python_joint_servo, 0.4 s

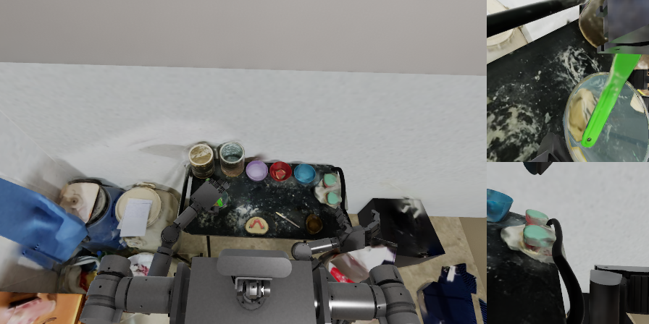R joints -110 105 -141 105 51 117 129, 359 -439 155, 94 -3 -33, 14 94 30, 124, tips -60 -28 152, -103 -169 146, -79 -190 142, -6 -90 64. L joints -78 -85 -82 104 -78 -27 -86, 453 162 72, 6 4 -100, 98 -20 5, 78, tips -57 69 138, -82 170 130, -47 171 130, -11 105 32. Camera -86 26 1335, 51 0 -86, 3 -100 1
right.servo_j([-1.928, 1.835, -2.456, 1.834, 0.898, 2.038, 2.254])
right.gripper.move(0.124)
right.move_thumb(-0.060, -0.028, 0.152)
right.move_index(-0.103, -0.169, 0.146)
right.move_middle(-0.079, -0.190, 0.142)
right.move_ring(-0.006, -0.090, 0.064)
left.servo_j([-1.366, -1.481, -1.423, 1.822, -1.359, -0.467, -1.498])
left.gripper.move(0.078)
left.move_thumb(-0.057, 0.069, 0.138)
left.move_index(-0.082, 0.170, 0.130)
left.move_middle(-0.047, 0.171, 0.130)
left.move_ring(-0.011, 0.105, 0.032)

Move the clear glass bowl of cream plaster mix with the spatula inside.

left.servo_j([-1.364, -1.091, -1.377, 1.933, -1.653, -0.464, -1.571])
left.gripper.move(0.072)
